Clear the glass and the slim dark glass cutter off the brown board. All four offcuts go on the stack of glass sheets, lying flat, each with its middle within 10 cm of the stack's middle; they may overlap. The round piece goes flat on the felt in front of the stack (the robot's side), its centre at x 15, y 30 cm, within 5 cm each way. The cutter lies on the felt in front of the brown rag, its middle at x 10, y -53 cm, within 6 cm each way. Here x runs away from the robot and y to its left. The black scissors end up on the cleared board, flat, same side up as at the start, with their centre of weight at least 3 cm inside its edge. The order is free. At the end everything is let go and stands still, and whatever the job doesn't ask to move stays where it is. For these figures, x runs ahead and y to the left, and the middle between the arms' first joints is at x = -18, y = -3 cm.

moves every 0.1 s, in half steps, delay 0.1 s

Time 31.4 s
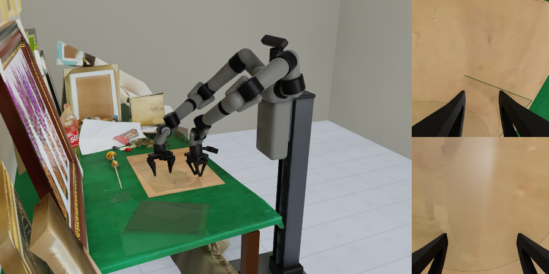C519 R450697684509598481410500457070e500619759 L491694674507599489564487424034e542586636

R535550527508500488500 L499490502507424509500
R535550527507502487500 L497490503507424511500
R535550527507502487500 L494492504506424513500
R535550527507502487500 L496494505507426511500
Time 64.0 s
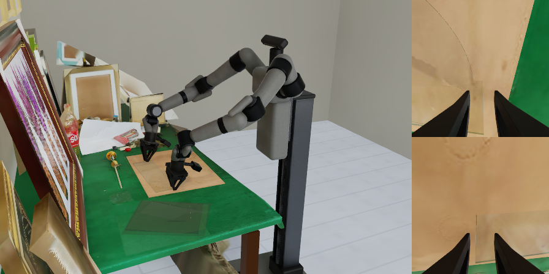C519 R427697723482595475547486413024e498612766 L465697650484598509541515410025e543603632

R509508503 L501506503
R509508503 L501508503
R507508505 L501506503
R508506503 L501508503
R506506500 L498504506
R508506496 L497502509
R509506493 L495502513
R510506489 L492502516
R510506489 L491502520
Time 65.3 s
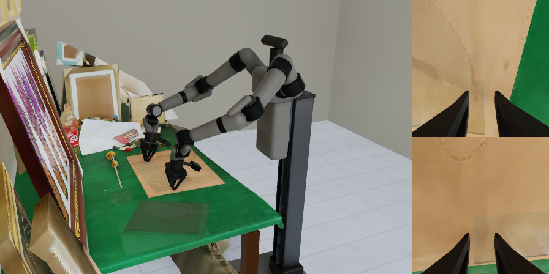C519 R427697722482596477546487412025e498612766 L465697650485599507541513410026e542603633

R513502471491496497500 L492502533511500504500
R513502469491496497500 L490500539511500504500
R500500500500500500500 L500500500500500500500
R500500500500500500500 L500500500500500500500
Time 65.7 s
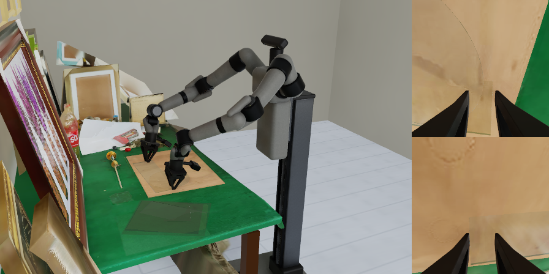C519 R428697721483595475547485413025e498612766 L464697652484598508541514410026e542604633

R501500496 L497498503
L494498504
R501500496500500500532 L495498507502500501531
R502498494500500500532 L495500509502498501531
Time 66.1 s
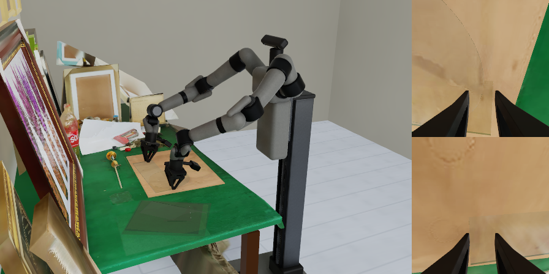C519 R428697720484595474547484413031e498613766 L464697652484598508541514410032e542604633

R500500500501500503509 L495500507502498501509
R496504505503500503494 L499502502502498501493
R496502505503500503484 L499502504502498501484
R497502501501500503489 L497502508502498501490
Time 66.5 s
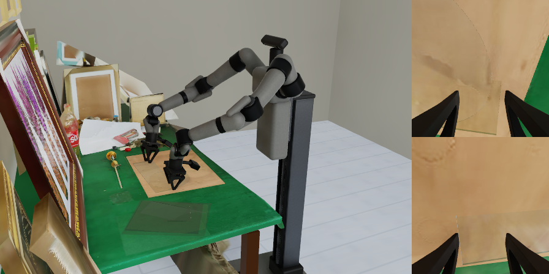C519 R429697719484595474547484413045e498613766 L463697653484598509540515410044e542604634

R498500499501500503484 L496502511502498501484
R499500496501500503490 L493500513504498501490
R502502488497500501494 L494500517506498502495
R503502480494498500500 L494500523508500503500
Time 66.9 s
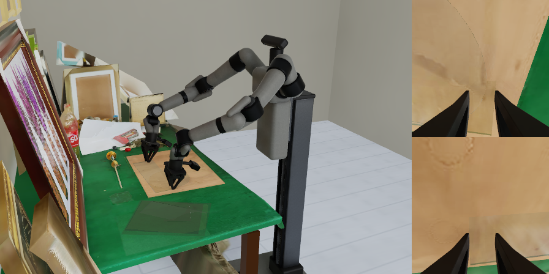C519 R428697721483596476547486413026e498612767 L463697652484598508541514410026e542604633

R504502478492496497500 L495500526510500501500
R505502474492496497500 L494498530509500503500
R507500469494498500500 L491498531509502503500
R508500467494498500500 L490496535509502503500
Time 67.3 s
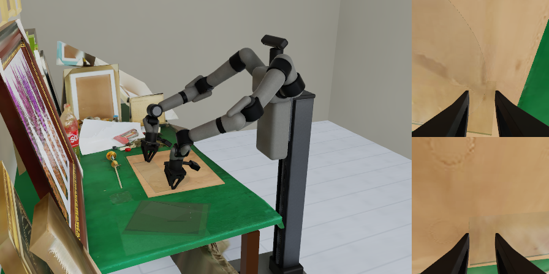C519 R428697721484595475547485413026e498612766 L463697652484598508542515410027e542604633

R508500467492498499500 L489496536509502503500
R507502469492496499500 L492496535509502503500
R507502469494496500500 L492496535509502503500
R508500467494498500500 L492496535509502503500
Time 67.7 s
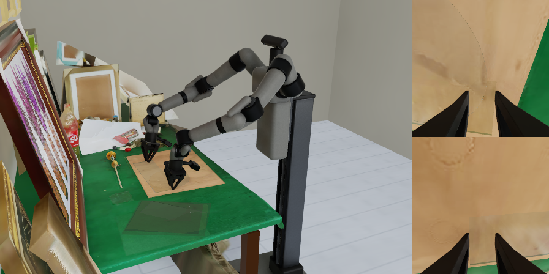C519 R428697721484595475547485413026e498612766 L463697652483598509541515410027e542604633

R508502467494498500500 L490496535509502503500
R508502467492498499500 L490496535509502503500
R507502469494496500500 L492496535509502503500
R507502469494496500500 L492496535509502503500
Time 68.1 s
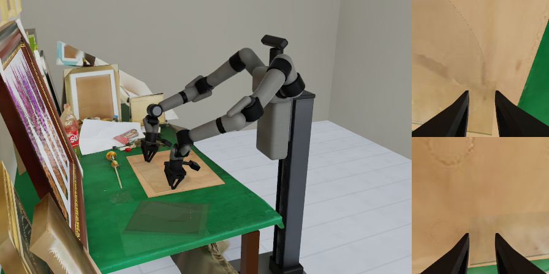C519 R428697721484595475547485413026e498612766 L463697652483598509541515410027e542604633

R508500467494496500500 L490496535509502503500
R506494466492498499500 L488490534509502503500
R506490466492498499500 L485482535509502503500
R513482471492498499500 L493476538509502503500
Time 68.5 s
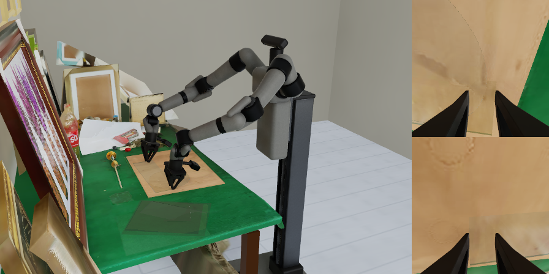C519 R428697721484595475547485413026e499612768 L463697652483598509542515410027e543604632

R520476473491498501500 L498470540509502503500
R545476486493498502500 L523472549509504505500
R567480496494500500500 L541474553508504507500
R588488508492500497500 L559478560509506505500
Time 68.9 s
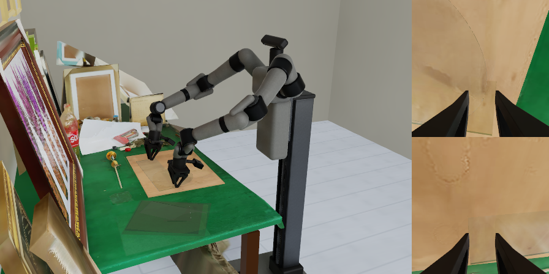C519 R434695723483595475546486412026e501611776 L469696655484598509541515410027e546602629

R595492513492500497500 L566482560508506503500
R590490511492502499500 L560480558507506505500
R580488508494502500500 L553480555507504505500
R560492498494500500500 L535486544507504505500
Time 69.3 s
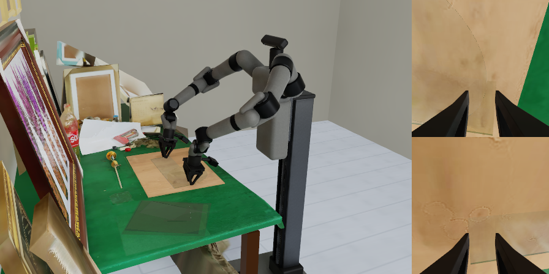C519 R450695730483595476544486412026e509605792 L484696661484598510538515409027e555597623

R544494490492500499500 L519490536508502503500
R521498482492500499500 L501494526507502505500
R511500483 L496498522505502504500
R505496480496500501520 L494496521505502504520
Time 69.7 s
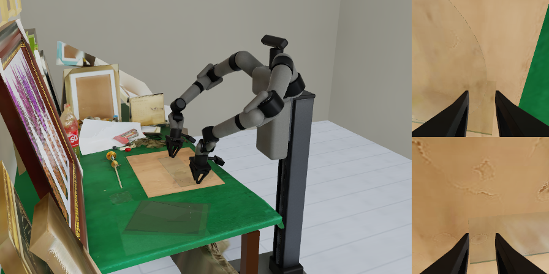C519 R457696733483595476543485411026e512603797 L490696663484598510538516409027e558596621

R502490482497500503520 L495492520503500503520
R498486487501500504534 L495492513502500501533
R492486497503502503523 L497494503498498499523
R492490499503502503513 L497496503498498499513
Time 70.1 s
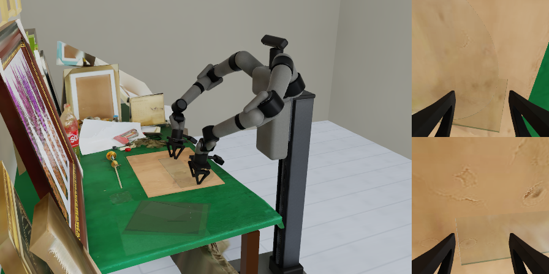C519 R460696730484595474544484412065e512603797 L489696665483598511538517409066e558596622

R489492500 L494494504
R490490499 L495496507
R490490499 L496496505
R490490499 L499498504
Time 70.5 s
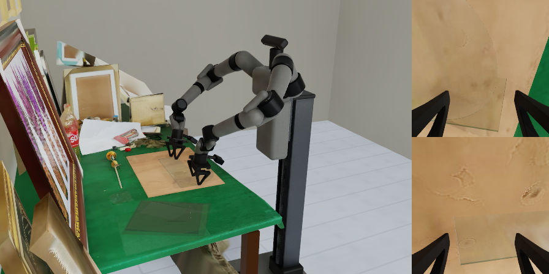C519 R459696730483595475544484411066e512603797 L489695665483598511538516409067e558596622

R492492497 L499498504
R496496499
hold
hold
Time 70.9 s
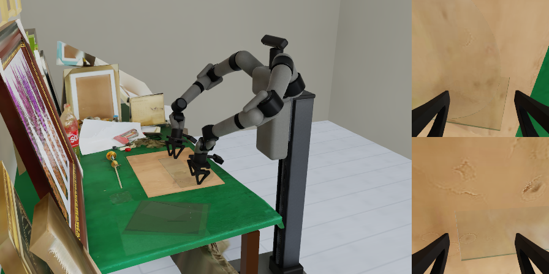C519 R459695730482595475544485411066e512602797 L489695666483598511538517409067e558596622

hold
R500486500 L501484503
R500474500 L501468504
R490468499501516496500 L497464537498472493500
R480470497505534493500 L495474560497444486500
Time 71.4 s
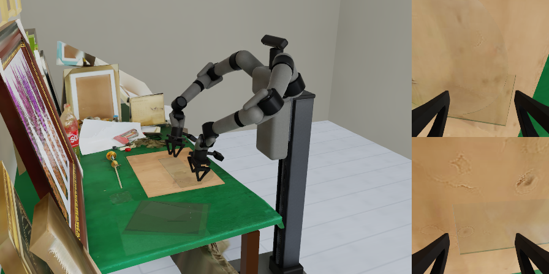C519 R458692730483595476541485410066e512601797 L488691668484598510542516411067e557595622

R477480494507556487492 L501490609499432480507
R474486495510570484492 L501506632499428480507
R479494488509572482489 L507524624500436481507
R478498486509572482494 L508530603500444481500
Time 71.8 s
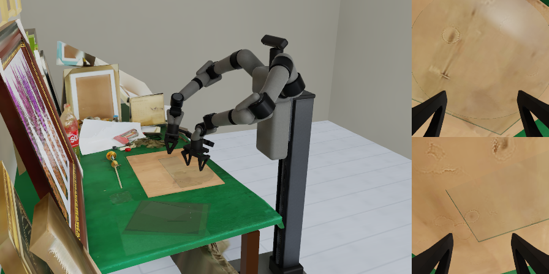C519 R454689730484598488499488401057e511599796 L487689686492600501581507442074e550600627

R473502486509574480491 L504534561500466489500
R472502484509574480494 L498536529501488496500
R473502482509574482491 L498528506
R471502479508574484494 L495520496
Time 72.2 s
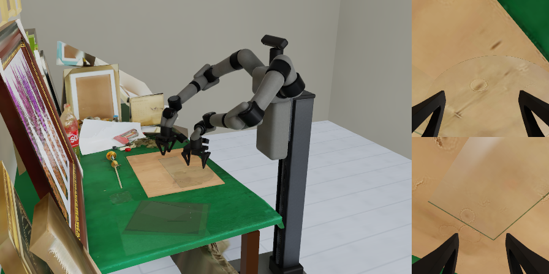C519 R449690728498600503440501420045e507604789 L488695698500600501592500460076e543610635

R477508481508572484491 L495510496
R481510481506572483494 L494508498
R485516482505552487495 L494510498
R483520481501534490500 L495510496
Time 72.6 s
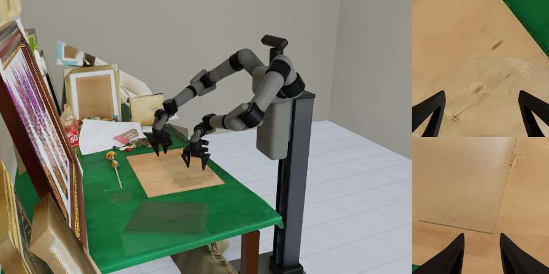C519 R445691727510599507412512453036e503609781 L488696698500600501592501460076e543611636

R490528488499516496500 L504514495500498500500
R494530494 L512520491499498497500
R497526497 L521526488498498495500
R494520498 L524528487498498493500
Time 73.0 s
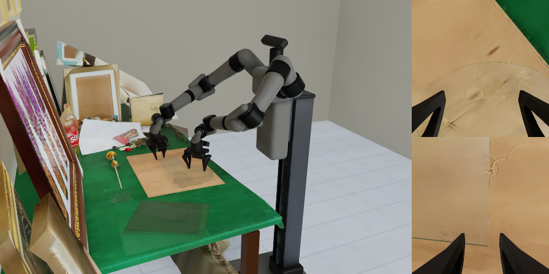C519 R444696725515599506408516464035e502612776 L489697698501600501592500460076e543612636

R497514497 L533536484498498489500
R502514501500500500500 L543544481498498487500
R502512501e498496495 L541542481498498487500
R502510501e498494495 L539542480498496489500
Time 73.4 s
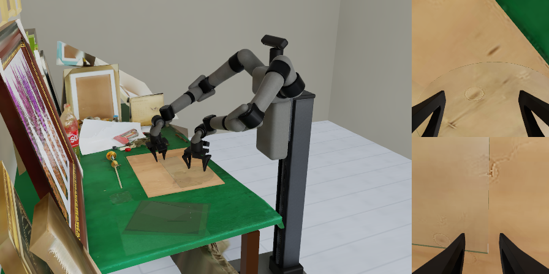C519 R444697725515599506408516464034e502613775 L489697698500600501592500460076e543612636

R499508502 L539542480496496488500
R499508502 L539540480497496486500
R499508502 L540540483498498487500
R499508502 L540542483497498486500
R499508502 L539542480497496486500
R499508502 L539540480496496488500
R511510506 L541540481497496486500
R523512508500498500500 L540540483498498487500
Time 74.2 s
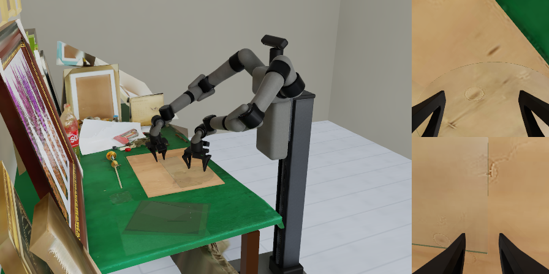C519 R444697725515599506408516464033e501612775 L489698698500600501592500460076e543612636

R534514506501496496500 L540540483498498487500
R530514506500498494500 L539540480496496488500
R533518510500500494500 L539542480496496488500
R540524514501500492500 L540542483497498486500
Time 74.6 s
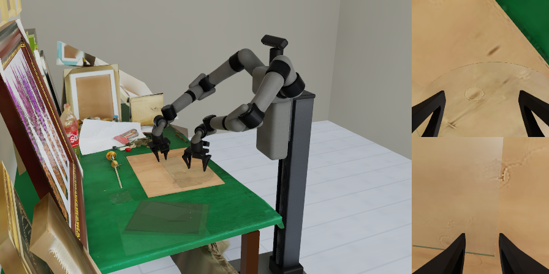C519 R446697725514599506409515462034e502612777 L489698698500600501592500460076e543612636

R540526514503500492500 L540540483498498487500
R543526516503500491500 L541540481497498486500
R549524518501500490500 L539542480496496488500
R551524518501500490500 L539540480496496488500
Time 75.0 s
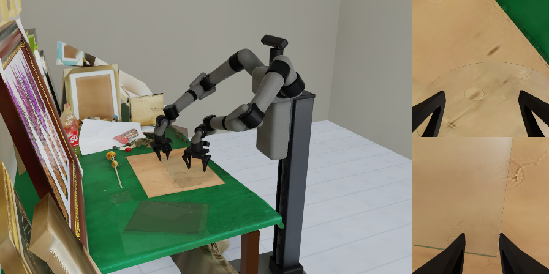C519 R449697726514599506409515462034e503611779 L489698698500600501592500460076e543612636

R543522516503502491500 L540540483497498486500
R541524515503502492500 L540540483498498487500
R544524514501500492500 L540540483498498487500
R546526514501500492500 L539542480497496486500
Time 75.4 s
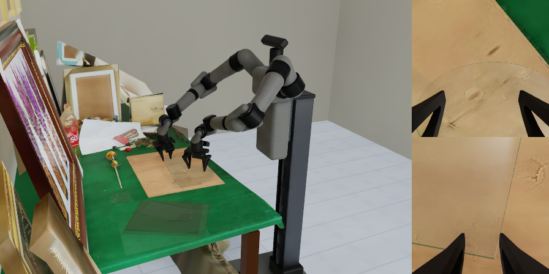C519 R452697728513599506408514462035e504610782 L489698698500600501592500460076e543612636

R544524514501500492500 L539540480496496488500
R543522511501500492500 L539540480496496488500
R541522510501500492500 L540542483498498487500
R540526512501500492500 L540540483498498487500
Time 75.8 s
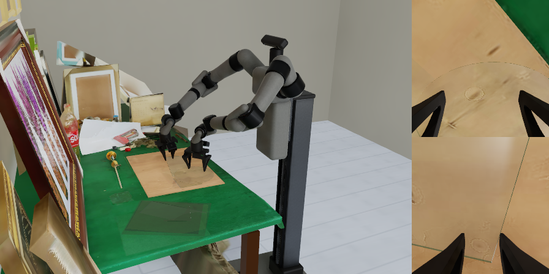C519 R455697729513599506408514462035e505609784 L489698698500600501592500460076e543612636

R538524512501500492500 L538540482497498486500
R540524512503500491500 L539540480496496488500
R540524512503500491500 L539542480497496486500
R540524512501500490500 L540540483497498486500
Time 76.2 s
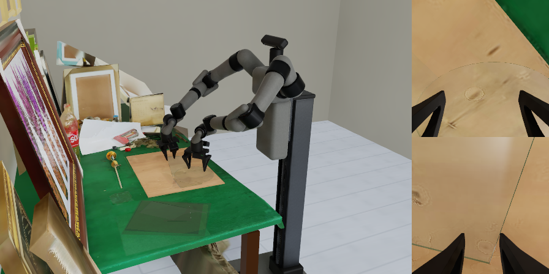C519 R456697729512599505408513462035e506609786 L489698698500600501592500460076e543612636

R541524515501500490500 L541540481497498486500
R541522515501502490500 L539540480497496486500
R540522514503502492500 L539540480496496488500
R540522514503500492500 L541540481497498486500
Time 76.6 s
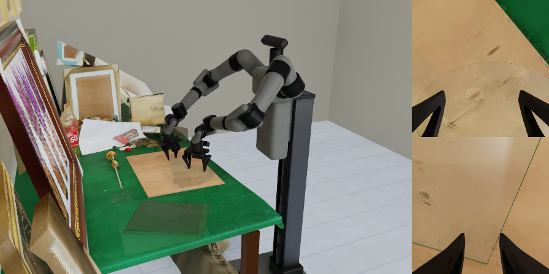C519 R458697730512599505409513462035e506608787 L489698698500600501592500460076e543612636

R535522515503500492500 L540540483498498487500
R532522511503500491500 L541542481497496486500
R528522510501502490500 L539540480496496488500
R529520508501500492500 L539540480497498486500
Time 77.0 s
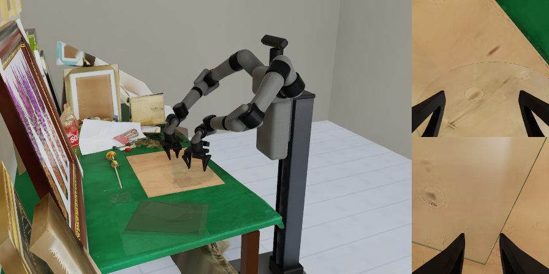C519 R460697730512599505409513462035e507607788 L489698698500600501592500460076e543612636

R529520508501500492500 L540540483498498487500
R500500500500500500500 L539540480496496488500
L539540480496496488500
L540540483498498487500
R501502503 L540540483498498487500
R503502503 L539540480496496488500
R501502503 L539540480496496488500
L540540483498498487500
L540540483498498487500
R501502503 L541542481497498486500
L539540480496496488500
L539540480496496488500
L540540483497498486500
L532530488500498489500
L524518492498498493500
L513504494499498496500
L503492499500500500500
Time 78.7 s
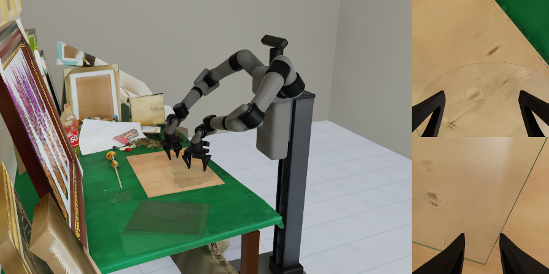C519 R460697730512599505409513462035e507607788 L489697698500600501592500460076e543611635

R503484503 L507482481
R504468506 L508474467
R508462496496468505500 L484468433494518500491
R505464480492434510500 L464468411490536499491
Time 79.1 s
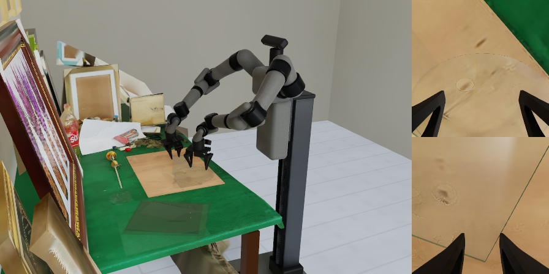C519 R462696731514599506410515458035e508606789 L492694695502600501590499457075e545608633

R514472467491414514508 L425472396485550501482
R521478461490410516508 L402484393482558502487
R526482450488408515511 L404492406482558502482
R526484446486406514507 L413492428485558501489
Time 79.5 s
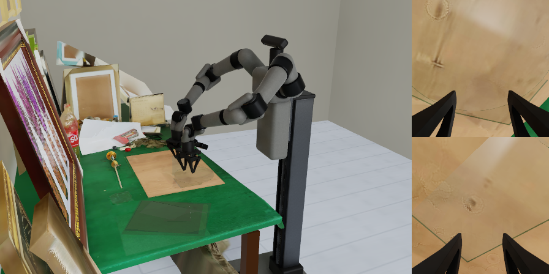C519 R468693726504600506449508414042e509601792 L478690676501600490568492427051e544600632

R527484444486406514509 L433494450489544500489
R528486444486406514506 L449494465493530502500
R530486441486406514508 L469498480497520501500
R529488442487406512506 L478498486497514501500
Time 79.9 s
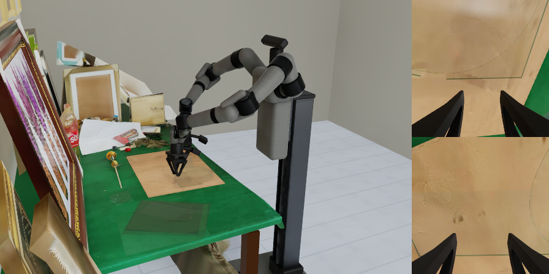C519 R474692718493600499514499401052e508600790 L467689666498598483544486412037e538600638

R532488441488406510509e487522476 L484498490499508502500
R535488438488406510506e486530474 L487496493
R538492435486406510509 L491496495
R546498436487404508506 L492498493
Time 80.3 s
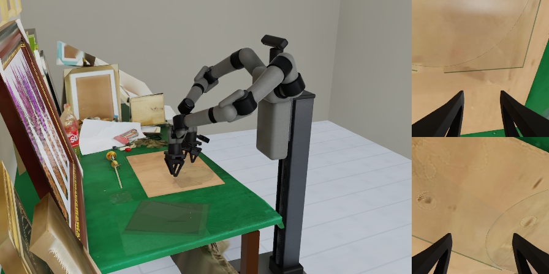C519 R480691709490599487573499431062e506604786 L465689665497598482540485409037e536600640

R533500448487416506508 L493500495499502502500
R526500458490424505505 L493500495
R518510473494454504500 L495506509
R517518476496480501500 L496512522
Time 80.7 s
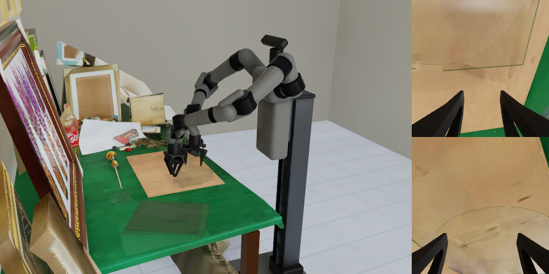C519 R486694701495597477598500481070e504610781 L464689665496598482539485409037e536600641

R502512484496494501500e490476480 L496522541
R503510492e488466481 L499532551
R504504499501498498500 L500534536
R506506502503500499500 L502532518
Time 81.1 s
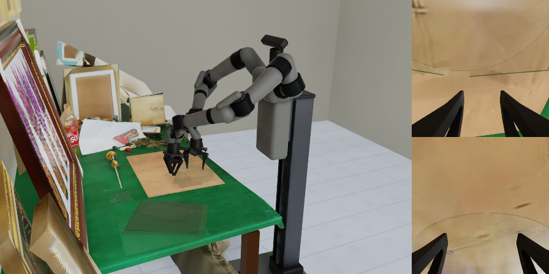C519 R487697699496597475599501486070e503607778 L463692673495598483538486409037e534603644

R511512510 L502526501
R515518516505500498500e494474487 L501520496
R522524521506500496500e493470483 L505518498
R524530528510500495500 L509518499501500498500
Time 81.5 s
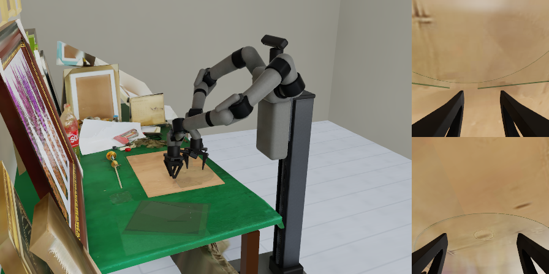C519 R487697699496597475599501486070e503604777 L463696674495598482539485409037e533605646

R525530526508500494500 L507514498
R525530524508498494500 L505508498
R525530524508498494500 L503506497
R525530524508500494500 L503506497
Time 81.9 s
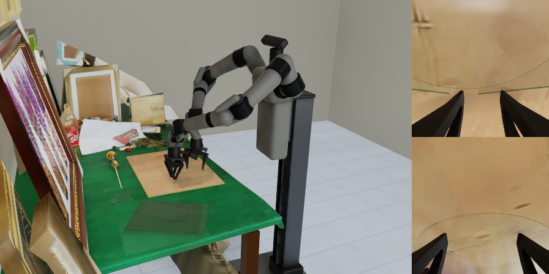C519 R487697699496597476599501486070e502602776 L463697674496598482539485409037e533606645

R525530524507500492500 L503506497
R525530524506500494500 L503506497
R525528524506500494500 L503506497
R525528524506500494500 L503506497
R526528522506498494500 L503506497
R527528520506498494500 L512508479499500497500
R526528522506498494500 L521510459497500497500
R525530524506500494500 L523510447492498497500
R525530524506500494500 L522510440491496497500
R526528522506500494500 L528514429489498494500e517494476
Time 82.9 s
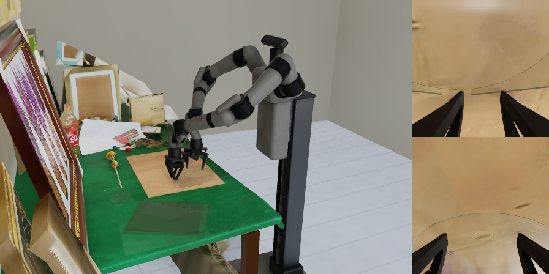C519 R487697699496597476599501486070e502602775 L464697673495598483538486409037e534605644

R526528522506498494500 L523514425491496495500
R526528522506498494500 L515514446491496497500
R533536527509498493500e502514501 L511514446492496497500
R528530523509498493500 L511512445492498497500
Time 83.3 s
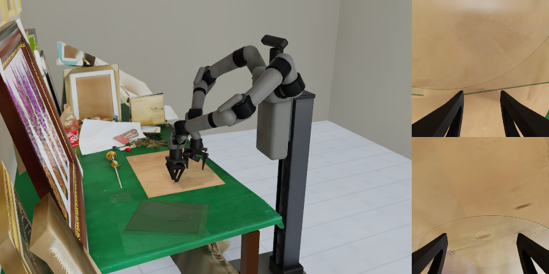C519 R487697698495597475599501486070e502602775 L465697668496598483538486409038e535604642

R527530525509500493500 L509510439492496497500
R527530527509500493500 L510510436491494497500
R526530528506500494500 L508508435491494497500
R524530528506500494500 L506506436491494497500
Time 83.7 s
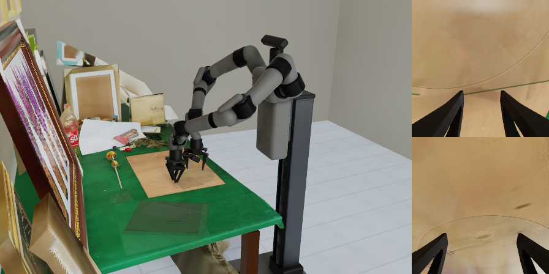C519 R487697698496597476599501486070e502602775 L465697667495599484537487408038e536604641

R527528525506500494500 L506506436490494499500
R527528525506500494500 L505504444492494499500
R527528525506500494500 L507504451492496497500
R527528525506500494500 L507504458492496497500
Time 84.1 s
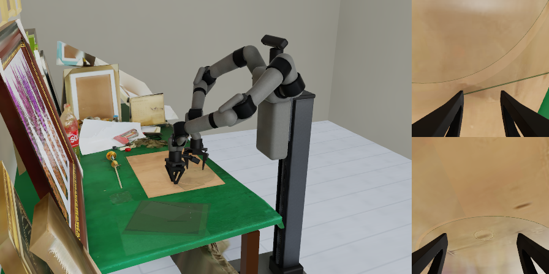C519 R487697698496597475599501486070e502602775 L465697662496598483538486408038e536604641

R527530525506500494500 L507508464494496498500
R527528525506500494500 L506508470494496498500
R527528525506500494500 L506508472494496498500
R527528525508500494500 L500500500500500500500
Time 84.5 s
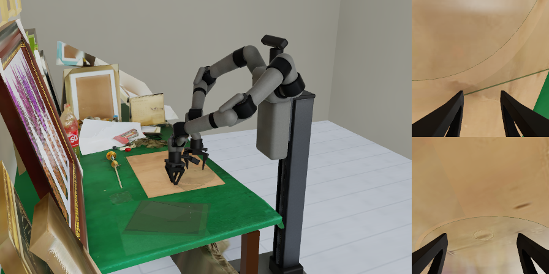C519 R487697698496597475599501486070e502602775 L465697661496598483538485409038e536603641

R527528525508498494500
R525528526506498494500
R527528525507500492500
R527528525507500492500
R527528525507500492500
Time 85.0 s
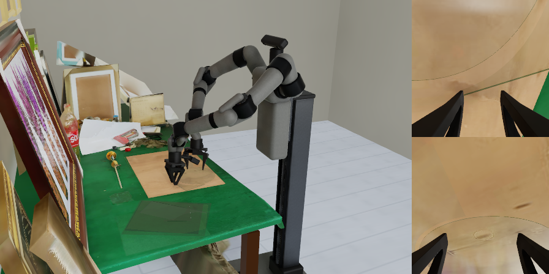C519 R487697698495597475599501486070e502602775 L465697661496598483538486409038e537603640

R527528527508500494500 L501502496
R527528525506500494500 L501502496
R525528526508498494500
R527528525506498494500 L503502497
R527528525507500492500
R527528525507500492500
R527528525507500492500
R527528525507500492500
R527528525507500492500 L503484497
R527528525507500492500 L506468496
R527528525507500492500 L504470499503474503500
R527528525506498494500 L497476508506450506500
R527528525506498494500 L502488507506434506500
